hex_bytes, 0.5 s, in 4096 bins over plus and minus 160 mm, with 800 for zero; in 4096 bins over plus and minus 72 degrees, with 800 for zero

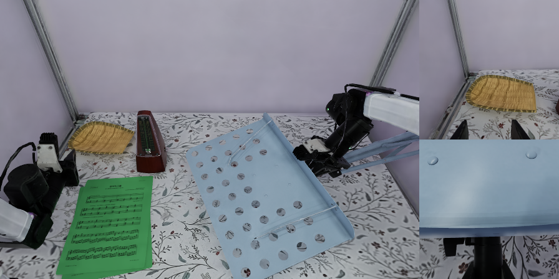R 263 556 510, -52 84 -12, -33 -7 94, 23. L -396 519 548, -10 3 99, 99 9 9, 39. Camera 671, 0 65 76, 100 1 0

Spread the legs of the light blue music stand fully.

A259DD5B9679824808FFF800800800800800800A89
